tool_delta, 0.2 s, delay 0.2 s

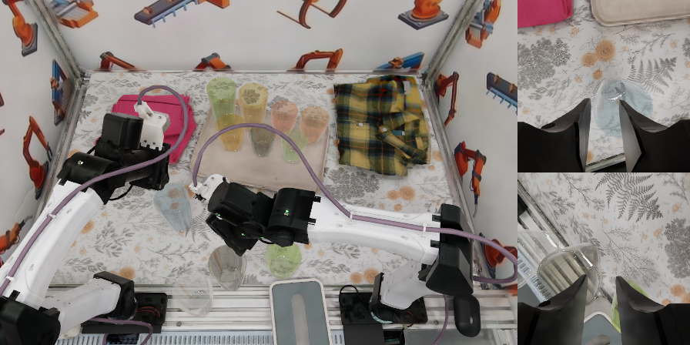R -47 778 285, -50 82 30, 57 5 82, 29. L -220 763 425, 23 78 59, 95 -5 -30, 30. Camera 960, 1 87 49, 100 -1 0

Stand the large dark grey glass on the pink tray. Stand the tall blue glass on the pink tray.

R489492492500500499501 L473494498502494496501
